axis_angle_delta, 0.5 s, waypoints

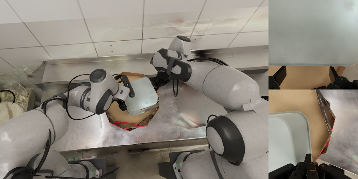R 433 -158 324, -26 28 -92, 19 -92 -34, 0. L 369 49 324, 4 -21 -98, -95 -30 2, 88. Camera 28 1 1213, 42 -3 -91, -8 -100 -1

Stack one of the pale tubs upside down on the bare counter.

right position: -3.2 -2.6 0.5; rotation: 0.47 0.10 0.87 4.4; gripper: 0.0
left position: -0.9 -9.9 1.4; rotation: -0.52 -0.57 0.64 3.5
